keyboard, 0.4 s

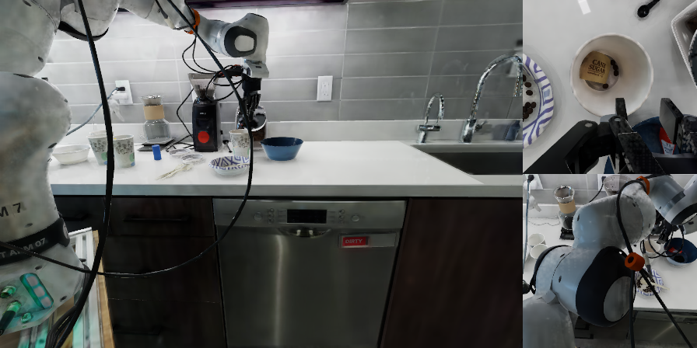R -53 139 1009, -13 97 19, 42 -12 90, 36. Camera 301, -1 34 94, 100 2 0

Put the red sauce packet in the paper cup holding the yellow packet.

> d56 f14 w8 e4 l3
